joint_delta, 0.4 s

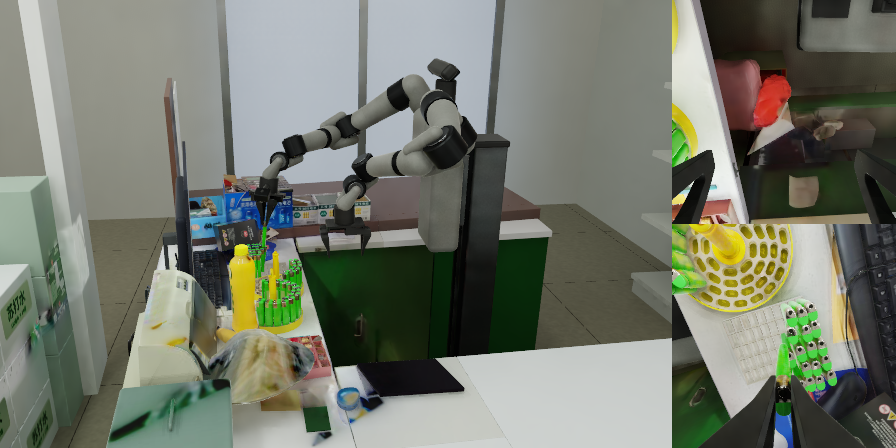R joints -53 22 -54 -96 -9 65 -63, 516 -20 180, 14 19 -97, 97 -21 9, 9. L joints -53 73 -75 -141 -7 59 -58, 296 185 154, -3 1 -100, -100 -1 3, 89. Camera 501 1795 830, -10 -93 -34, -99 11 0

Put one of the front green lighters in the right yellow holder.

R491343544653486581509493
